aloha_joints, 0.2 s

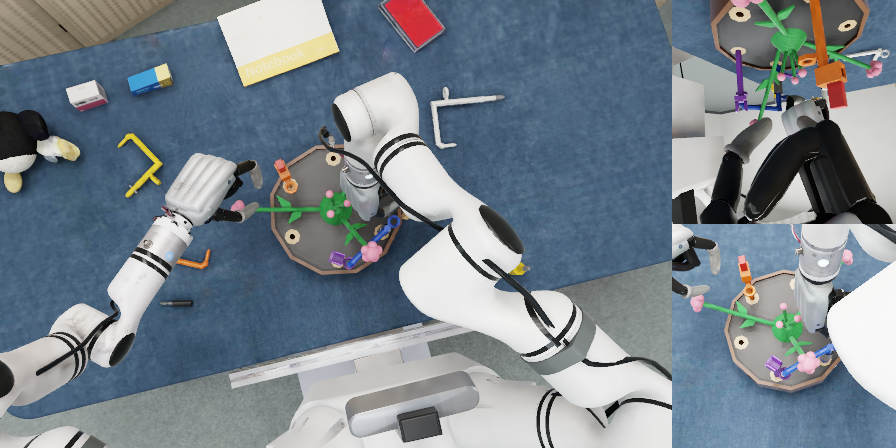R joints 122 -100 -57 -37 -142 76 82, 334 -114 163, -26 -89 -38, -34 45 -83, 47, tips -23 95 123, -38 135 140, -30 83 79, -44 83 63, -60 81 54. L joints -57 -63 12 -100 80 59 -18, 379 136 206, -31 -79 -54, 90 -42 10, 24, tips 17 98 120, 42 120 139, 32 81 77, 43 81 61, 56 86 48. Camera 225 42 1008, 10 -2 -99, -24 -97 0
[-0.997, -1.092, 0.218, -1.737, 1.389, 1.032, -0.309, 0.24, 0.017, 0.098, 0.120, 0.042, 0.120, 0.139, 0.032, 0.081, 0.077, 0.043, 0.081, 0.061, 0.056, 0.086, 0.048, 2.131, -1.739, -0.990, -0.640, -2.480, 1.320, 1.438, 0.47, -0.023, 0.095, 0.123, -0.038, 0.135, 0.140, -0.030, 0.083, 0.079, -0.044, 0.083, 0.063, -0.060, 0.081, 0.054]

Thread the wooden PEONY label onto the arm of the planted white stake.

[-0.997, -1.092, 0.218, -1.737, 1.389, 1.032, -0.309, 0.22, 0.017, 0.098, 0.119, 0.042, 0.120, 0.139, 0.032, 0.081, 0.077, 0.043, 0.081, 0.061, 0.056, 0.086, 0.048, 2.129, -1.741, -0.990, -0.632, -2.480, 1.322, 1.442, 0.56, -0.023, 0.095, 0.123, -0.038, 0.136, 0.140, -0.030, 0.083, 0.079, -0.044, 0.083, 0.063, -0.060, 0.081, 0.054]
